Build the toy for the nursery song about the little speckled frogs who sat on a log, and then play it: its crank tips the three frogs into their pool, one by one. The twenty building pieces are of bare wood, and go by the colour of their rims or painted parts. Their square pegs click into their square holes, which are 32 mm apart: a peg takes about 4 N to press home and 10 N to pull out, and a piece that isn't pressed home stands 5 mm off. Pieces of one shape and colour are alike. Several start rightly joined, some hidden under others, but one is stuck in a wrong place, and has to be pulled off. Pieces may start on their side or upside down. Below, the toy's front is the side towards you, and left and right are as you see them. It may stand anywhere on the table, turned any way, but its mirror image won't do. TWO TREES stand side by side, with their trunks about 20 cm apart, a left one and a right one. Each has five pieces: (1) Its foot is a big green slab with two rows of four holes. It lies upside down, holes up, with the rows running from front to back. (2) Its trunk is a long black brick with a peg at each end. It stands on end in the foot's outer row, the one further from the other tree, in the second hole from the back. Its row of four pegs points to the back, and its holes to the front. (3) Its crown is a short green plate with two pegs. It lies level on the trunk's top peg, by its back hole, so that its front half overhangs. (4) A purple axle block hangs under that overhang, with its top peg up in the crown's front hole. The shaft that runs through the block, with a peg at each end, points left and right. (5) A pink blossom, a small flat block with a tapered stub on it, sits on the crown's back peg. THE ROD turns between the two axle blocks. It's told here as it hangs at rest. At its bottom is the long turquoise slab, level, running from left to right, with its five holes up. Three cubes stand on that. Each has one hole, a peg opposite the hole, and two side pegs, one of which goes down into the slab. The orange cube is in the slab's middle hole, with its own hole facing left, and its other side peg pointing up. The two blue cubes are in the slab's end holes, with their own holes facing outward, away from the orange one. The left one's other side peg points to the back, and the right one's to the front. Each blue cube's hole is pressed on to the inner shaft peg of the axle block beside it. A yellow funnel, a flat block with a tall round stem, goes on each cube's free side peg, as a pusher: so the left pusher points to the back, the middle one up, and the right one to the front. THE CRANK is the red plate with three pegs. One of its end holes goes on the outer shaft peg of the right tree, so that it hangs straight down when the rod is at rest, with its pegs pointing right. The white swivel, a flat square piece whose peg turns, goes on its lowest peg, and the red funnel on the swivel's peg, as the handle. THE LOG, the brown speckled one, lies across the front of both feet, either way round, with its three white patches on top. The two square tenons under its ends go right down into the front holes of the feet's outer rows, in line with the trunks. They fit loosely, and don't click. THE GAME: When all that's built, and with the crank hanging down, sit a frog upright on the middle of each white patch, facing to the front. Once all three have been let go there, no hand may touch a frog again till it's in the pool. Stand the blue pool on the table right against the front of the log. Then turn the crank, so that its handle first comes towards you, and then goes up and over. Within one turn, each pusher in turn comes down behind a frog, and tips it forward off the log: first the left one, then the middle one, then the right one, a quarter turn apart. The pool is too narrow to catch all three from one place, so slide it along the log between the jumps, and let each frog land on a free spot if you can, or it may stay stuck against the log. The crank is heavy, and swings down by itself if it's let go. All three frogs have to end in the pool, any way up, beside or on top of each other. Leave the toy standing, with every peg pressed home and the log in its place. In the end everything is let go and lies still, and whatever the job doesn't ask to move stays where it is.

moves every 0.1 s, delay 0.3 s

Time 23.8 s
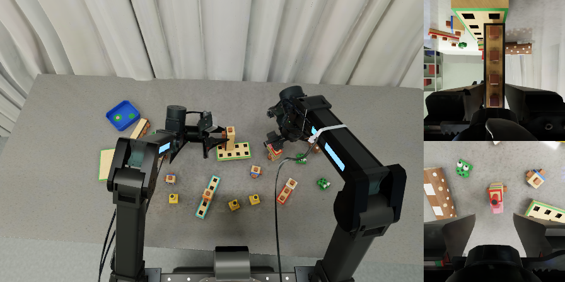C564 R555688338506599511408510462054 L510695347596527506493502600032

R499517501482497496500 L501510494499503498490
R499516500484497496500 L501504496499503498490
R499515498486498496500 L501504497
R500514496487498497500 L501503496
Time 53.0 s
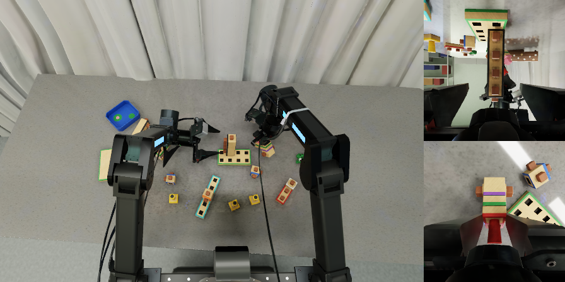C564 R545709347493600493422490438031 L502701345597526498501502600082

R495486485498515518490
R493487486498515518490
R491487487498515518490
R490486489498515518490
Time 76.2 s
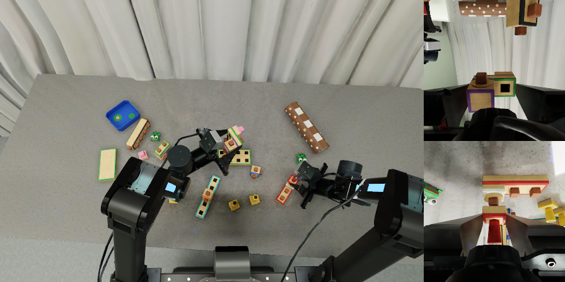C564 R566716313445573542440500420031 L514672335586501551449499586063

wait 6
R501500499
R501500499500500499490
hold
hold
R500500501
R500501501
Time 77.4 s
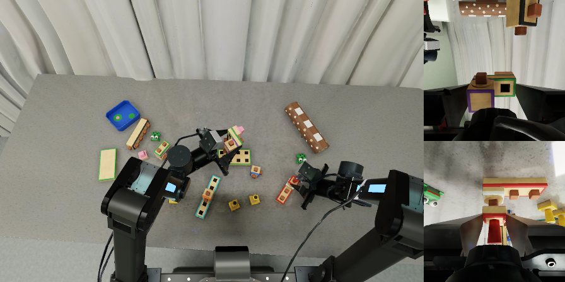C564 R567716312446573542439500421031 L514672335586501551449499586063

R500503500
R500505501
R500506501
R500506500
R502508497498501497490
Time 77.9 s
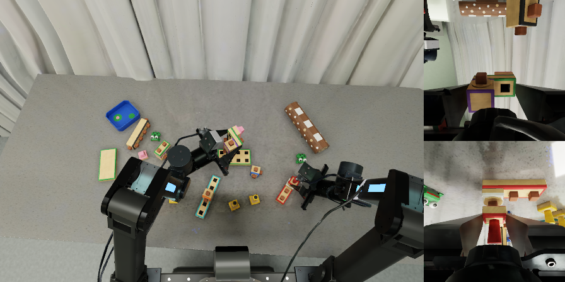C564 R567717312446573541439500421031 L514672335586501551449499586063

R503511494496501496490
R504513494495501496490
R504514495495501496490
R500500500500500500490
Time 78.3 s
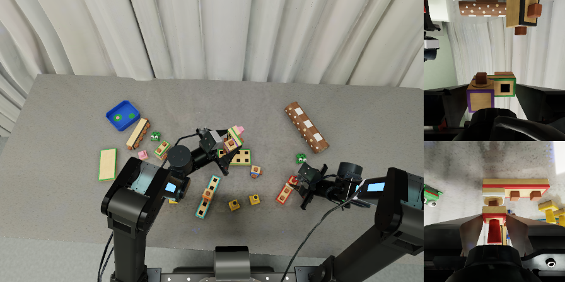C564 R566717313445571543440501420031 L514672335586501551449499586063

R500500500500500500490
hold
hold
hold
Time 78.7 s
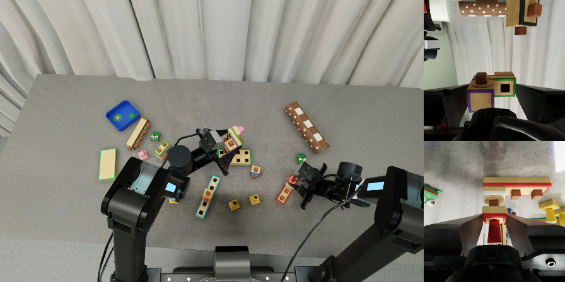C564 R566717313443570543440501420031 L514672335586501551449499586063

R500500499
R500498499
R500496499
R500495500
R500496501
R500497501
R500497502
R500497502
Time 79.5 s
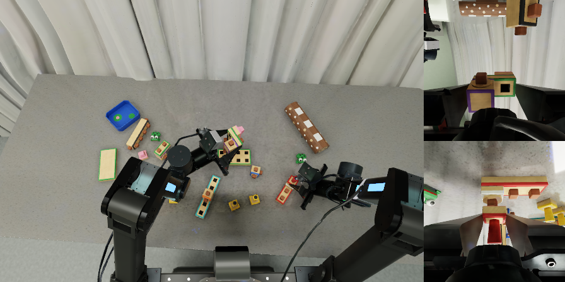C564 R566716313444571542440500420031 L514672335586501551449499586063

R500498502
R500498502
R500498502
R500498502
R500498502
R500498502
R500498502
R500498501
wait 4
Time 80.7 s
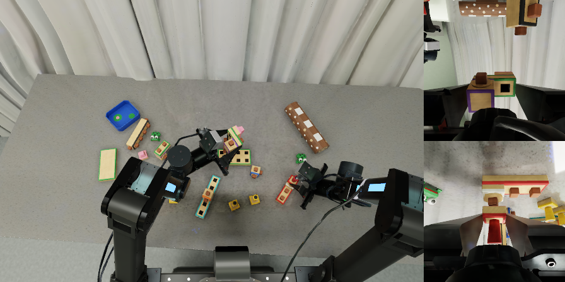C564 R566716313444571543440500420031 L514672335586501551449499586063

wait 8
R500500500499500499490
R501501500
R502502499498500497490
R503502499498501496490
R502502499498501497490
R502502500
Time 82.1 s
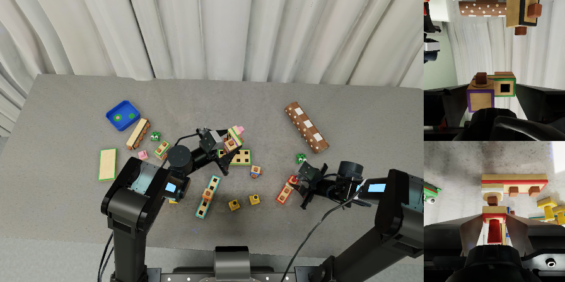C564 R566716313444571542440500420031 L514672335586501551449499586063

R501502500
R501502500
R501502500
R502502500
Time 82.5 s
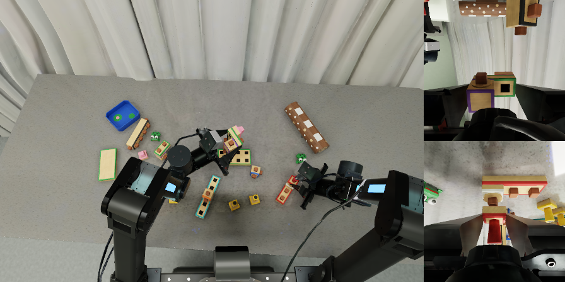C564 R566716312445573542440500420031 L514672335586501551449499586063

R502502500
hold
hold
hold
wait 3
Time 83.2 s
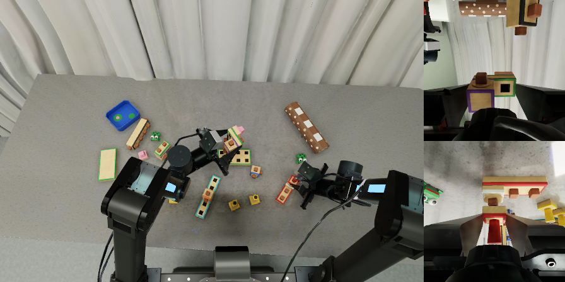C564 R567716312446573542440501420031 L514672335586501551449499586063

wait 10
R500502500
R500504500
R500505500
R501505501
R501506500
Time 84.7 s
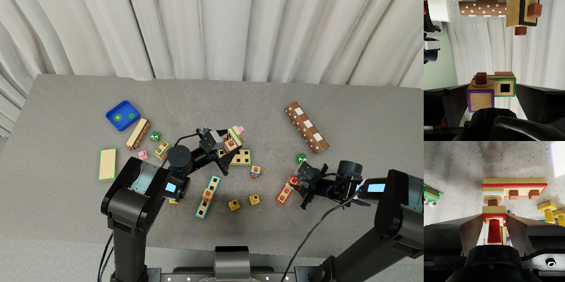C564 R567717312446574541439500420031 L514672335586501551449499586063

R503509497499500497490
R504511494497501495490
R504513494496501495490
R505515494496501495490
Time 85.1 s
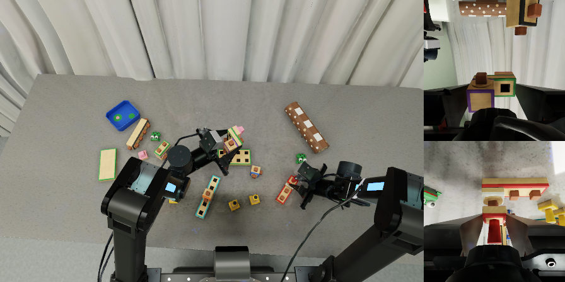C564 R566717313444572542440500420031 L514672335586501551449499586063

R505515493495501495490
R500500500500500500490
R500500500
hold
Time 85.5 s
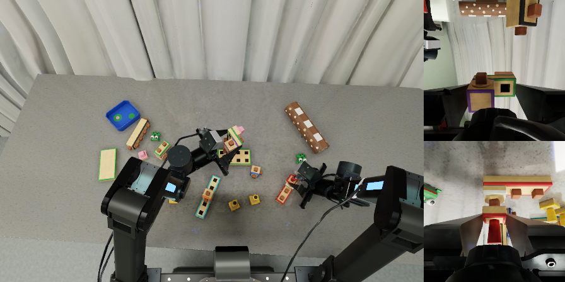C564 R566717314443570543440501420031 L514672335586501551449499586063

R500502499
R500498499
R500495498
R500495499
